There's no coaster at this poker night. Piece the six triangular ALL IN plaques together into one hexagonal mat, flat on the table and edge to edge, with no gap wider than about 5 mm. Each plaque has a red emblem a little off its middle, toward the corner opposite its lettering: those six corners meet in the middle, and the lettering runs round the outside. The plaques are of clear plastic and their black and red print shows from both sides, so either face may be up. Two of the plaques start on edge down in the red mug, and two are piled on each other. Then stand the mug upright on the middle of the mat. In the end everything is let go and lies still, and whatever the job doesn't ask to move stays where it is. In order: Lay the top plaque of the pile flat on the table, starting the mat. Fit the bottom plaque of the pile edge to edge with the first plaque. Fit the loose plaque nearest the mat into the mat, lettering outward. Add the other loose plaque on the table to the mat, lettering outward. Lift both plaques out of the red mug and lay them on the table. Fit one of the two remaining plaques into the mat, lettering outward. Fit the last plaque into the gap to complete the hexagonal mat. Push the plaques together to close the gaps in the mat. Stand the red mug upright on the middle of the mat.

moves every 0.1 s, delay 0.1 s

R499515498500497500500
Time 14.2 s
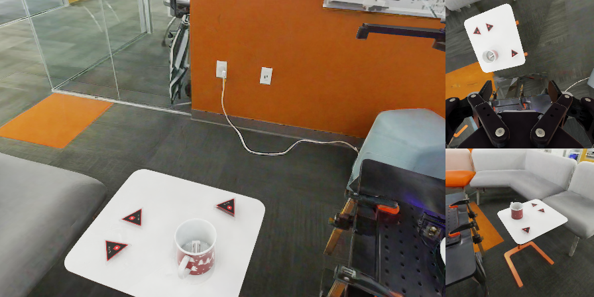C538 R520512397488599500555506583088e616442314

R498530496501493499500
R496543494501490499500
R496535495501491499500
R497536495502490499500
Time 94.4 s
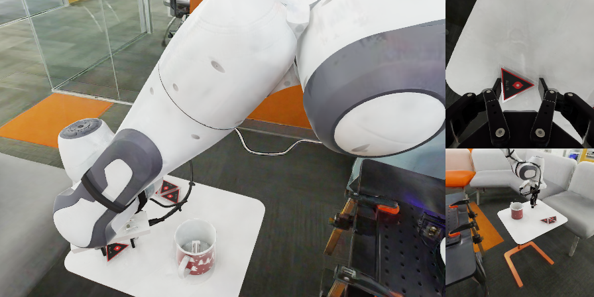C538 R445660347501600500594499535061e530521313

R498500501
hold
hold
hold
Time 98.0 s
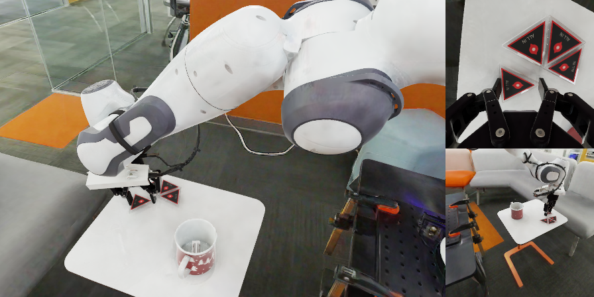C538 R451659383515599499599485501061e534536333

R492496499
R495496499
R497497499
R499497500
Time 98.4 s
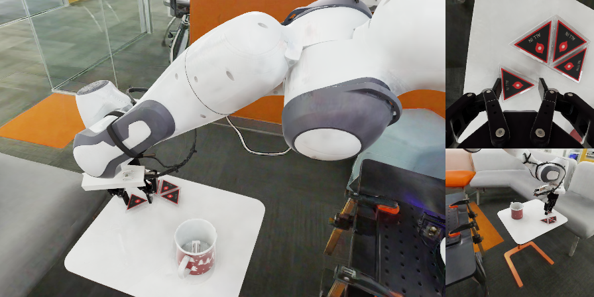C538 R449659383514599500599486502061e534538333

hold
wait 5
R503500502
R504500506
R506500509
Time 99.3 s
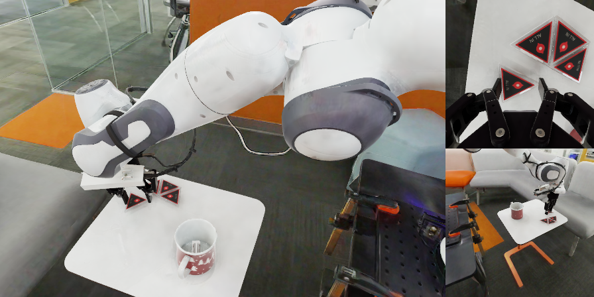C538 R449658383514599501599486502061e534538333

R507500511
R506500508
R506500507
R506501507
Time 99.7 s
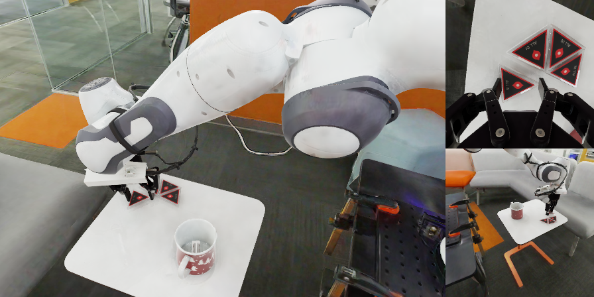C538 R450658386514599501599486500061e535538334

R505501506
R505500507
R505500507
R505500506
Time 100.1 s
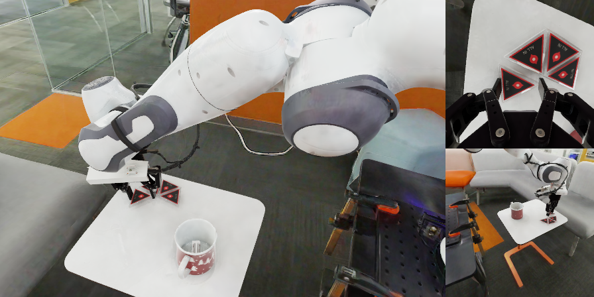C538 R451658387514599501599486499061e535538334

R505500506499497500490
R504500504499497500490e501495506
R504501503499497500490
R502500501499497500490
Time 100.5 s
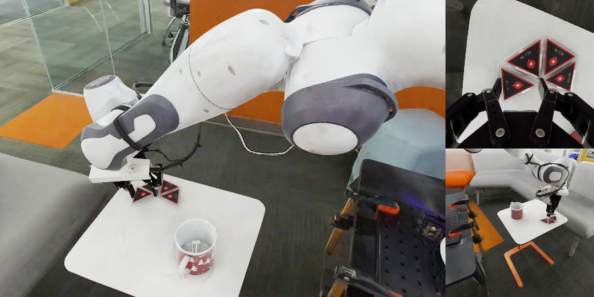C538 R452658389515599501599485500061e535538335

hold
R498498498
R497498497
R498498498
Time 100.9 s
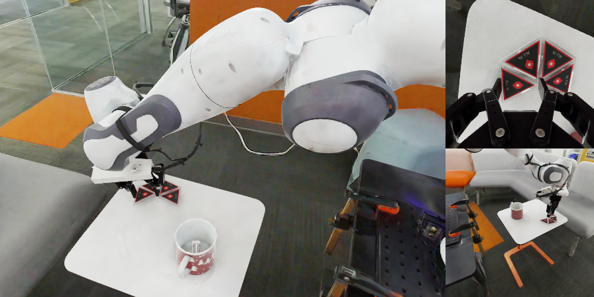C538 R453659389516599502599484501061e535538336

hold
hold
hold
hold
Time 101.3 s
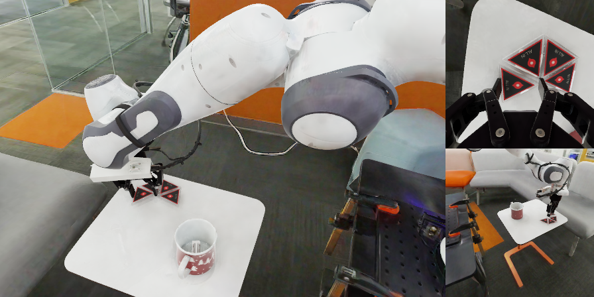C538 R452658389515599501599485501061e535537336

hold
hold
hold
hold
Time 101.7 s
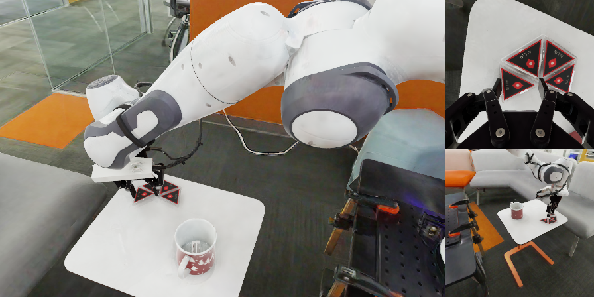C538 R452658389515599500599485502061e535537336

hold
hold
R499501499500500500527
R499501500500500500527
R500501500500500500527
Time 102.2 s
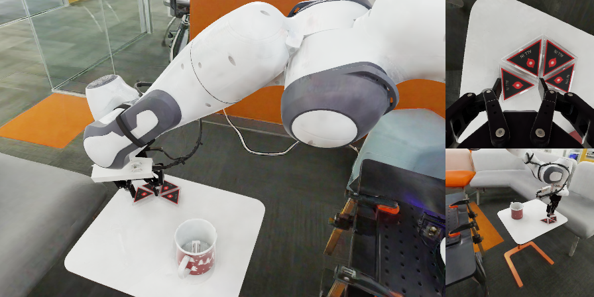C538 R452658389515599500599485502064e535536336

R500501500500500500519
R500501500500500500510
hold
hold
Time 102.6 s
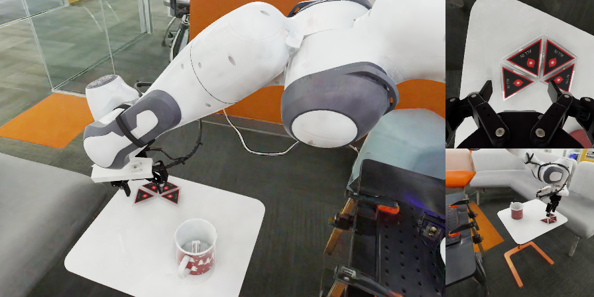C538 R452658389515599500599485502087e535536336

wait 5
R500491500
R500481500
R507464492500500501500
R515450483
R526452472499500502500
R535459462
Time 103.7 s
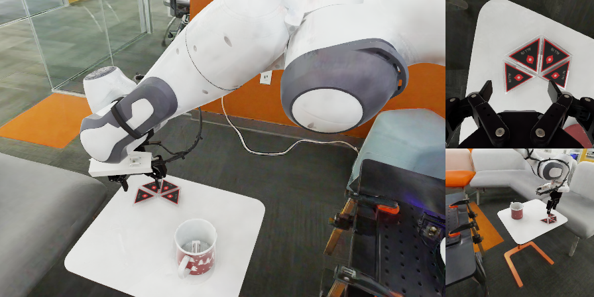C538 R452651388512599502599487503087e533527333

R544468457498500502500
R540479466
R540481466498500501500
R539480466498500502500
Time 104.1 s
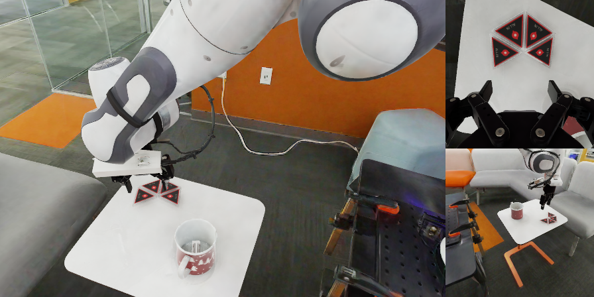C538 R459644378511599502599489504087e532508324

R538478464498500503500
R530480470498500503500
R529479468498500504500
R529478466498499504500
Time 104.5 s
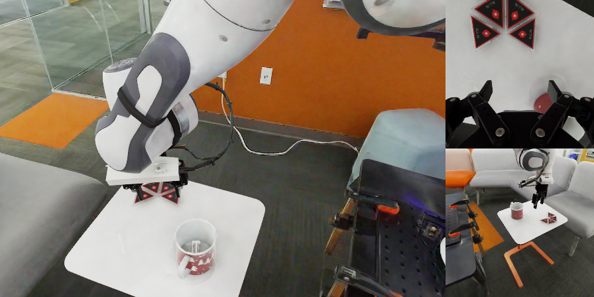C538 R468641370510599502599490505087e534497319

R532478463498499505500
R526481470498500504500
R527479469499500504500
R528478469499500504500
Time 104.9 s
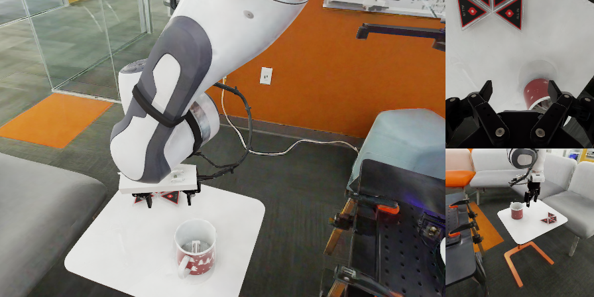C538 R476637360507600501600493507087e539487314

R530477465499500505500
R524481472498500504500
R523481473498500504500
R520482476499500504500
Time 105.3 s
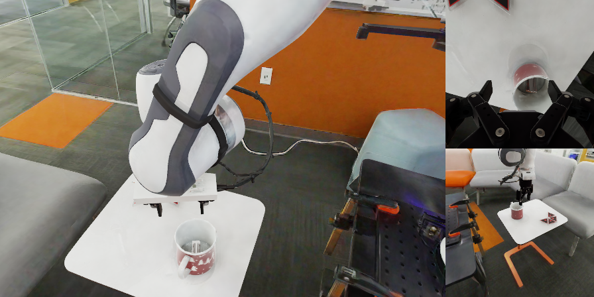C538 R483633352505600501600495508087e542480311

R519483478499500504500
R516484480499500504500
R513486483499500503500
R510487487499500503500
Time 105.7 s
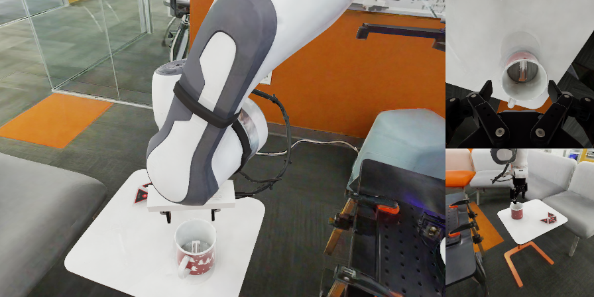C538 R489631346503600501600497509087e546474309

R506489492
R502494495
R499499498
R497502499
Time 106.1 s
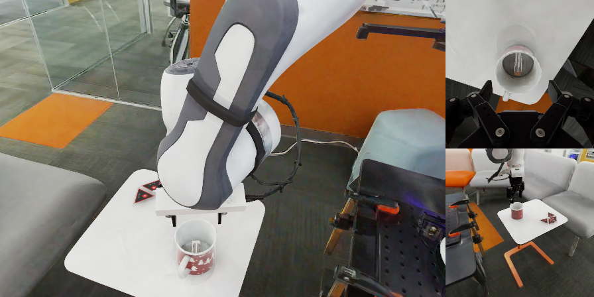C538 R492629343502600500600498509087e548472308

R496505500
R496507502
R495507503
R495506504
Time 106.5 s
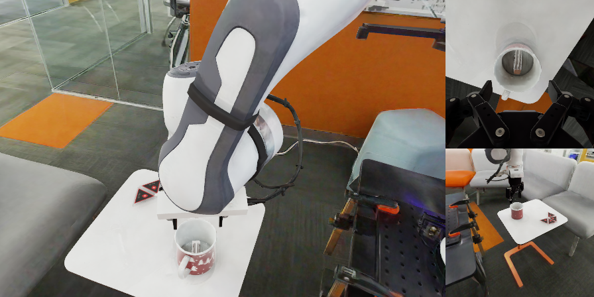C538 R492630342502600500600498510087e548472308

R494504505
R494503504
R493502504
R494502504
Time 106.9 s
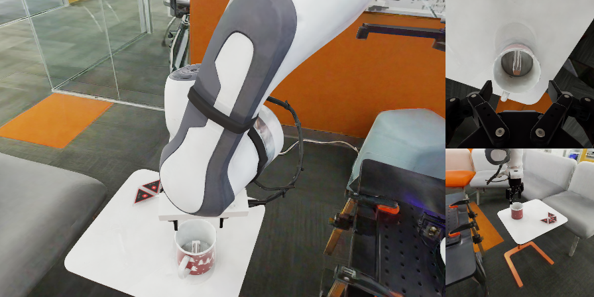C538 R492631342501600500600499509087e547473309

R494502503
R495502502
R496501500
R498501500
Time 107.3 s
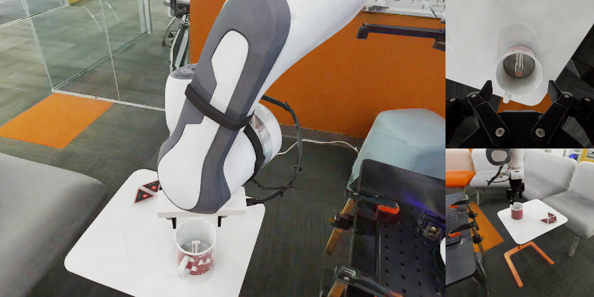C538 R491631343500600500600500509087e547473310

hold
hold
hold
hold
R500502499500500500460
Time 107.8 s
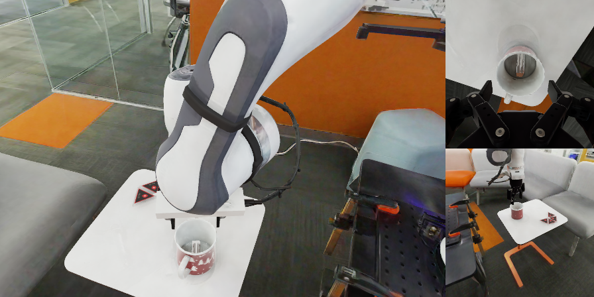C538 R491632343500600500600500509087e546473310

R500505499500500500460
R500508499500500500460
R500510500500500500460
R499511501500500500470
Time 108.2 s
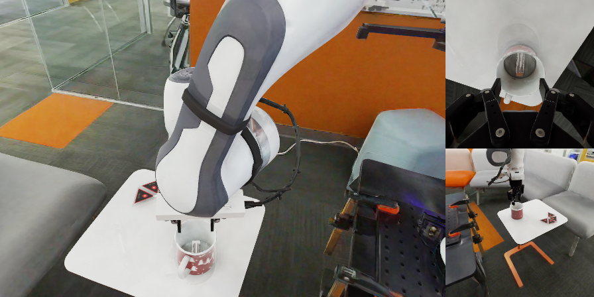C538 R491633342500600500600500509058e546474310

R499511501500500500480
R499513502500500500491
R499515501
R498517501
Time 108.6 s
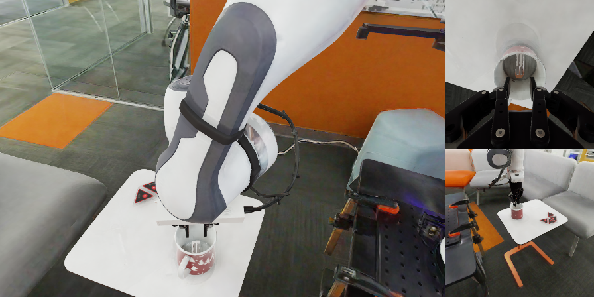C538 R491636342501600500600499508033e544477310

R498518501
R498517501
R498515502
R498513502
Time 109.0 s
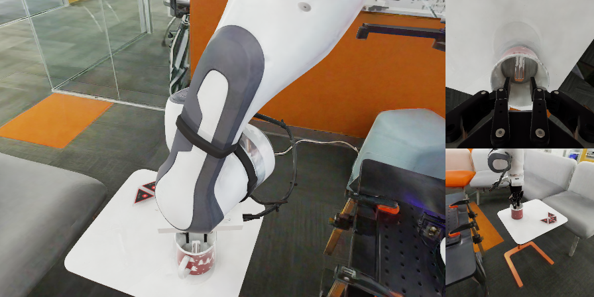C538 R491641342501600500600499508033e542480311

R498511502
R498511501
R498510501
R498509501
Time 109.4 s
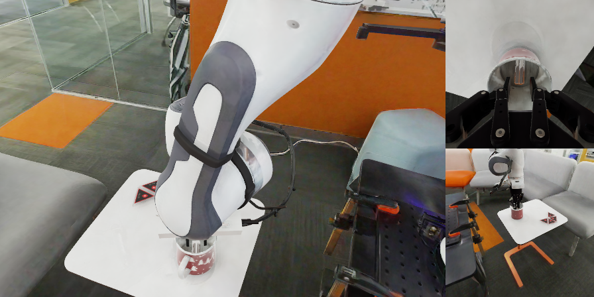C538 R491644343501600500600499508033e540483312

R498506501
R498503501
hold
hold
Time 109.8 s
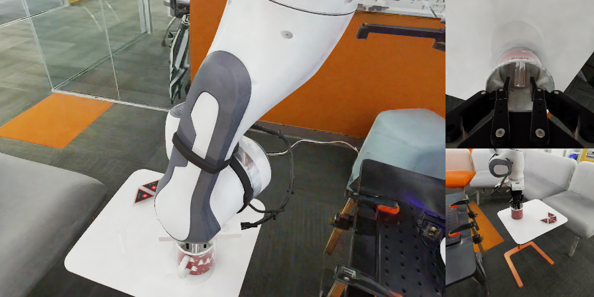C538 R491646343501600500600499508033e539484313

hold
hold
R501500500500500500466
R501500500500500500466
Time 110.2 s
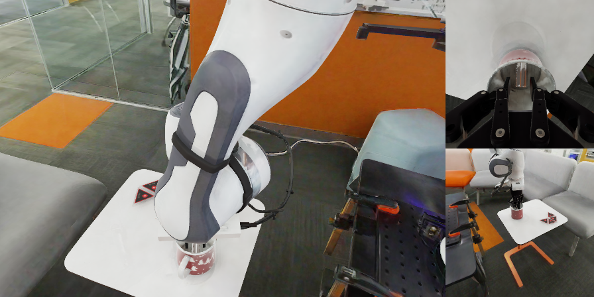C538 R491646343501600500600499508032e539484313

R501500500500500500470
R501500500500500500480
R501500500500500500481
R501500500500500500481
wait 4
R502493499
R504487499
R505479498
R506472498
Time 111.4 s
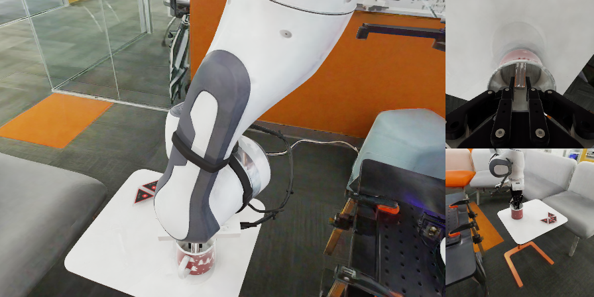C538 R490646343500600500600500508019e540483313

R506465498
R508461498
R509459497
R510459496
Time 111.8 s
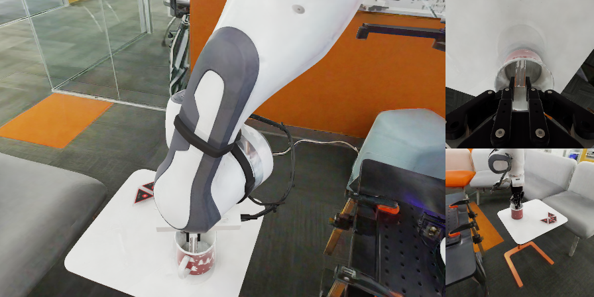C538 R489639343498600500600502508019e543479312

R511460496
R511460496
R511459496
R511458496500502497490
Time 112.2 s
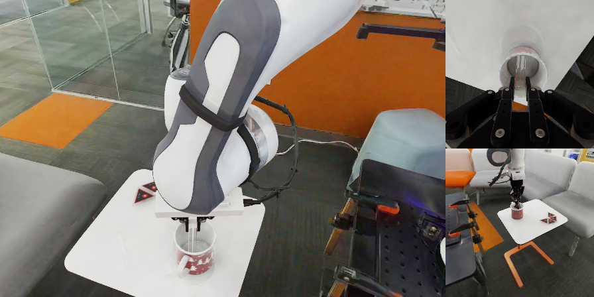C538 R489630344498600500599502510019e547472310

R513457500498499499490
R515457503496497500490
R520470513492491504490
R524484522489486507490
